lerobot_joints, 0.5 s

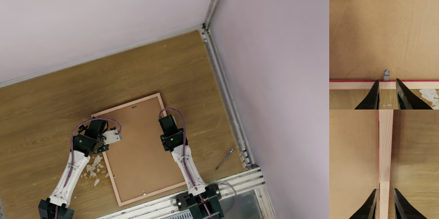R joints 6 96 61 -53 1 4, 291 -276 51, 4 -1 -100, 4 -100 1, 13. L joints -36 135 117 -70 0 51, 376 28 46, 2 -2 -100, -100 -5 -2, 12. Camera 331 -248 1233, 8 -2 -100, -29 -96 0
{"right_j1.pos": 6.4, "right_j2.pos": 96.1, "right_j3.pos": 61.2, "right_j4.pos": -52.7, "right_j5.pos": 0.5, "right_j6.pos": 3.9, "right_grip.pos": 14, "left_j1.pos": -36.4, "left_j2.pos": 135.4, "left_j3.pos": 117.4, "left_j4.pos": -70.3, "left_j5.pos": 0.2, "left_j6.pos": 51.2, "left_grip.pos": 14}

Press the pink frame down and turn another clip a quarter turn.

{"right_j1.pos": 6.3, "right_j2.pos": 96.2, "right_j3.pos": 60.9, "right_j4.pos": -52.0, "right_j5.pos": 0.3, "right_j6.pos": 4.2, "right_grip.pos": 13, "left_j1.pos": -36.6, "left_j2.pos": 135.5, "left_j3.pos": 118.1, "left_j4.pos": -71.1, "left_j5.pos": -0.7, "left_j6.pos": 51.8, "left_grip.pos": 13}
